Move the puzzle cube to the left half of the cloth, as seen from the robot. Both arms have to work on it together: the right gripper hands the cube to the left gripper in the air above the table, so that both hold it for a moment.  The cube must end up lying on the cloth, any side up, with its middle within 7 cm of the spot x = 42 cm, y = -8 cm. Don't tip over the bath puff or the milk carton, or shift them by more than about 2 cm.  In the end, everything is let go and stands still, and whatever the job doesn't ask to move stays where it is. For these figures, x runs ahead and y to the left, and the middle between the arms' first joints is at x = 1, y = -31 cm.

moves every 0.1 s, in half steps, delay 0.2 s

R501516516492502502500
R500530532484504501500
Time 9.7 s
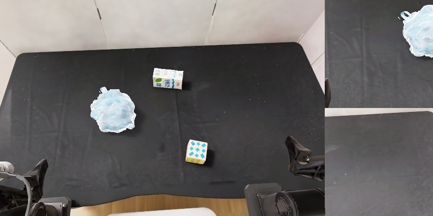C563 R586607286504552585600499496099 L432610274501561579600498501100

R500550546470506503500
R501560554462508504500
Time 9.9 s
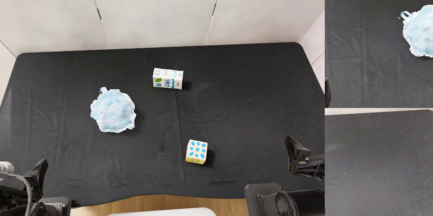C563 R586609287504555584600499496099 L432610274501561579600498501100

R498564548458510504500
R494562540458512504500
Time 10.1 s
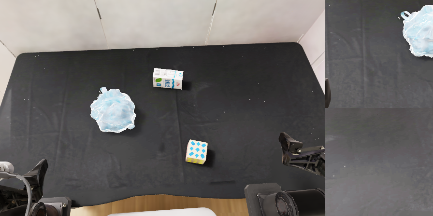C563 R586615292504565576600501494099 L432610274501561579600498501100

R485558529458512502500
R475554521458512502500
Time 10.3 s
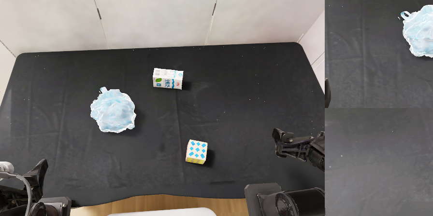C563 R585620295505575566600502491099 L432610274501561579600498501100

R463544512458514502500
R454536506458512502500
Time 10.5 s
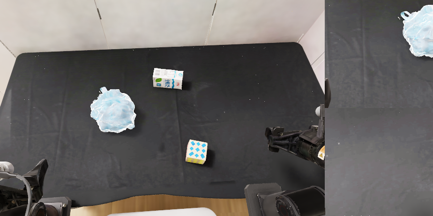C563 R583626297505583555599502489099 L432610274501561579600498501100

R440528499460512502500
R428524494462510502500
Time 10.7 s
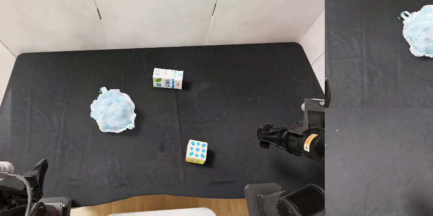C563 R579629297506590544599501485099 L432610274501561579600498501100

R434518491470510503500
R432510499480508503500
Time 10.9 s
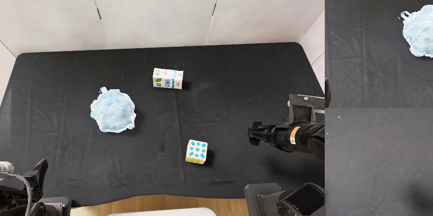C563 R573631297506594533599499483099 L432610274501561579600498501100

R426504506490506502500
R417502514494504500500
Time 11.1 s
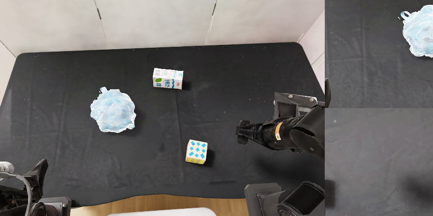C563 R568633297506596527598499481099 L432610274501561579600498501100

R443500511
R442500507
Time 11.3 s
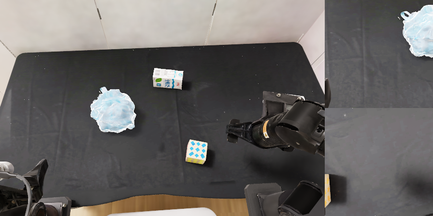C563 R561633298506597524598499481099 L432610274501561579600498501100

R434500503
R418502502
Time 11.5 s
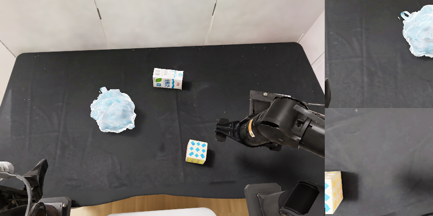C563 R556634298507597522598498480099 L432610274501561579600498501100

R442500503
R444504495
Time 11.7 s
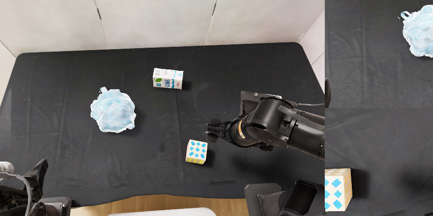C563 R551634297507597522598498480099 L432610274501561579600498501100

R440508489
R435510485
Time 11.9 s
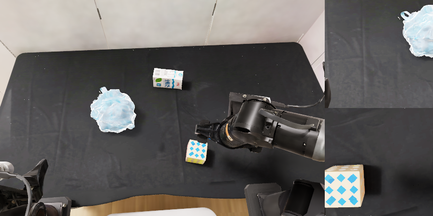C563 R546635297507597522598498480099 L432610274501561579600498501100

R443508487
R454512492
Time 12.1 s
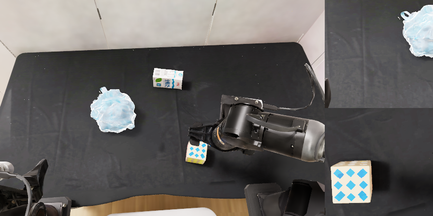C563 R541636295508597522598497480099 L432610274501561579600498501100

R466516496
R472518499
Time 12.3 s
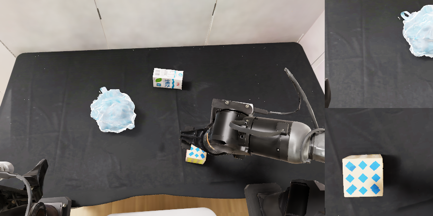C563 R536637293508597522598497480099 L432610274501561579600498501100

R478516499
R480512501
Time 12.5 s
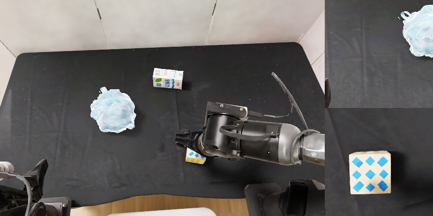C563 R534638293508597522598497479099 L432610274501561579600498501100

R484510501
R484510501
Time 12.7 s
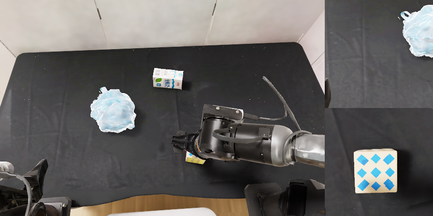C563 R532640292507597522598497479099 L432610274501561579600498501100

R484510501
R484508501
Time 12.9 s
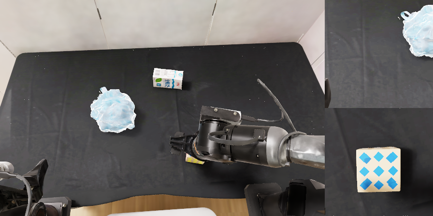C563 R531641292507597522598497479099 L432610274501561579600498501100

R488504503
R492500506
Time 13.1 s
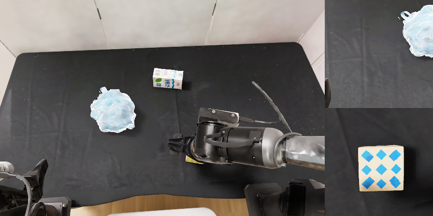C563 R530642291508597522598497479099 L432610274501561579600498501100

R494498508
R496498508
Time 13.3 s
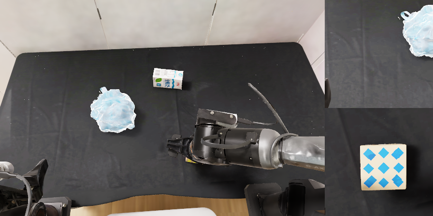C563 R530643291507597522598497479099 L432610274501561579600498501100

R498498506
hold
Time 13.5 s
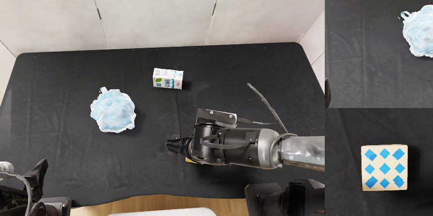C563 R529642291507597523598497479099 L432610274501561579600498501100

hold
hold
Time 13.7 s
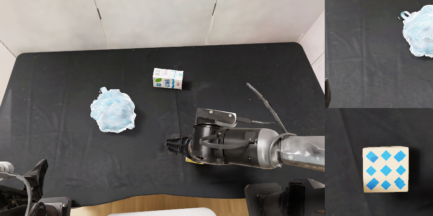C563 R529642292507597524598497480099 L432610274501561579600498501100

hold
R504528510
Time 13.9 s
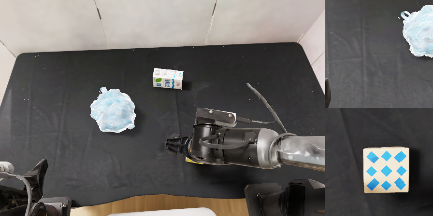C563 R529642292507597524598498480099 L432610274501561579600498501100

R507552520
R513566525
R515554519
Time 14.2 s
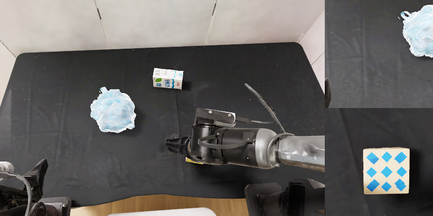C563 R529645293507597524598497480099 L432610274501561579600498501100

R515546515
R515540513
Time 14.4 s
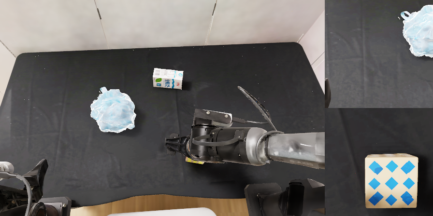C563 R529649294506597524598498481099 L432610274501561579600498501100

R513538511
R514534509
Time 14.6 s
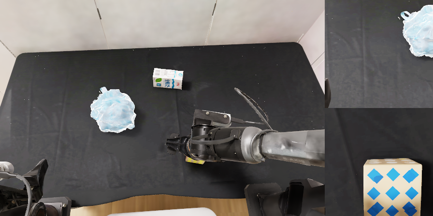C563 R529652296506597525598499481099 L432610274501561579600498501100

R514528505
R514526505
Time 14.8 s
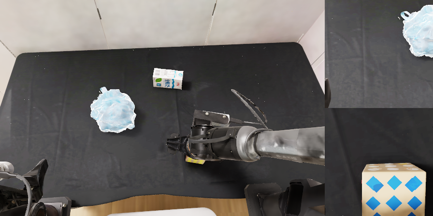C563 R529656297506597525598499481099 L432610274501561579600498501100

R514524503
R514522503
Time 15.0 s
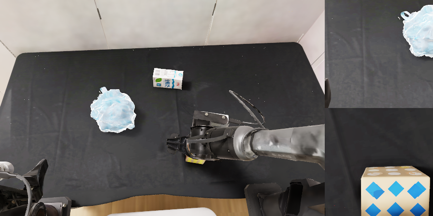C563 R530658297506597525598499481099 L432610274501561579600498501100

R516522503
R516518503
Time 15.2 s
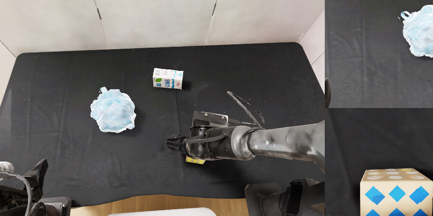C563 R530659298506597525598499481099 L432610274501561579600498501100

R514512501
R514508499
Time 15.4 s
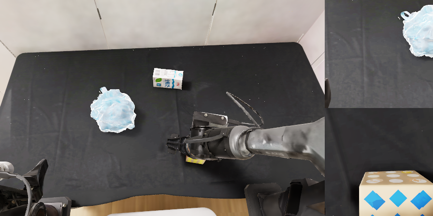C563 R530660298506597525598499481099 L432610274501561579600498501100

R514506499
R514506499
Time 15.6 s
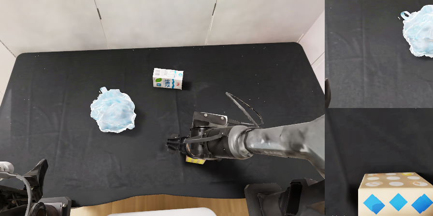C563 R530660298506597525598499481099 L432610274501561579600498501100

R514506497
R510504496
